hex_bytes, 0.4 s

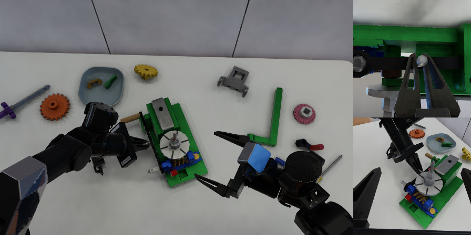R 69 634 173, -87 23 44, 46 0 89, 96. L -89 839 261, 66 72 22, -36 4 93, 10. Camera 894, 0 93 38, 100 0 0

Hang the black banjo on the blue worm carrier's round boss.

8008008008008008000027FB8007F87F680B800A9E
